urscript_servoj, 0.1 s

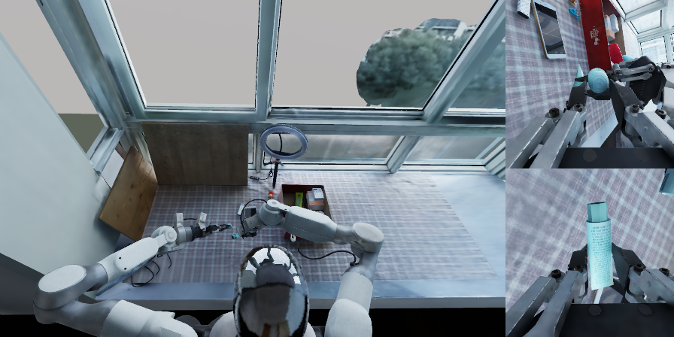R joints 22 60 -59 99 15 -32 -54, 464 79 119, 12 44 -89, 85 42 33, 26. L joints -60 -17 118 -109 -138 20 19, 466 139 182, 40 -81 -43, -16 -52 84, 23. Camera -58 46 1199, 66 -2 -75, 0 -100 3
servoj([0.3903, 1.0416, -1.0315, 1.7214, 0.2611, -0.5548, -0.9399]) # right
rq_move(184) # right
servoj([-1.0458, -0.2952, 2.0538, -1.9088, -2.4036, 0.3409, 0.3352]) # left
rq_move(190) # left

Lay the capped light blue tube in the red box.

servoj([0.3578, 0.9843, -0.9557, 1.7256, 0.3324, -0.6243, -0.8944]) # right
rq_move(255) # right
servoj([-1.0573, -0.3125, 2.0530, -1.9554, -2.4376, 0.3124, 0.2538]) # left
rq_move(255) # left
